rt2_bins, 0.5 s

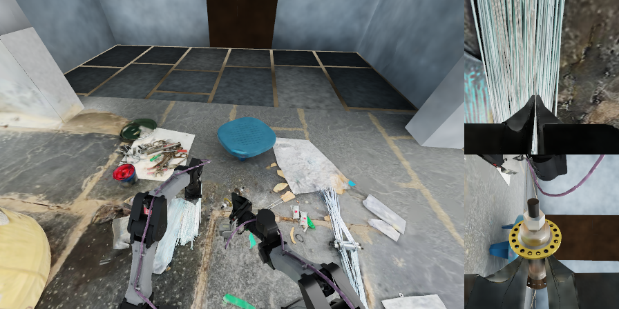R 363 -43 219, 64 76 -5, 5 2 100, 17. L 444 151 37, 21 4 -98, 9 -100 -2, 1. Camera -44 -53 876, 70 2 -71, 3 -100 0

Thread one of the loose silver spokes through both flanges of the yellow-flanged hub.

0 128 128 128 128 128 128 255 84 120 182 129 126 90 255
